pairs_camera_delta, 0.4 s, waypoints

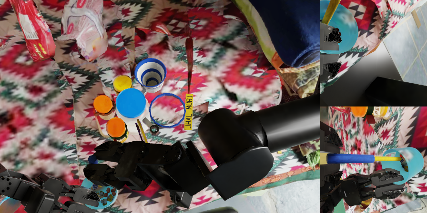R -148 125 647, -76 7 64, -37 77 -52, 19. L -178 263 753, 68 44 59, -37 90 -25, 7. Camera 865, 0 -35 -94

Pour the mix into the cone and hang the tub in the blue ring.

R: position x=+0 y=+3 z=+6 rotation rx=-0.3 ry=+0.1 rz=+0.0 grip=-19 | L: position x=+0 y=+0 z=+0 rotation rx=+0.0 ry=+0.0 rz=+0.0 grip=-7
